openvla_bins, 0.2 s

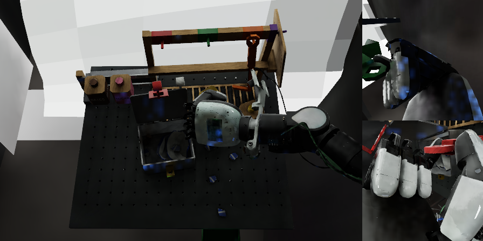R 70 -16 795, -8 28 96, 100 -2 9, 17, tips 52 100 73, 53 57 77, 28 80 14, 41 79 -2, 54 79 -14. L 93 367 849, 7 -91 40, 100 5 -5, 18, tips 39 -95 72, 39 -51 74, 23 -73 15, 37 -72 0, 53 -72 -12. Camera 851, -2 -43 -90

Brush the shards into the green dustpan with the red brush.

128 130 132 130 127 124 0 128 128 128 128 128 128 128 128 128 128 128 128 128 128 128 128 128 128 128 128 128 0 128 128 128 128 128 128 128 128 128 128 128 128 128 128 128
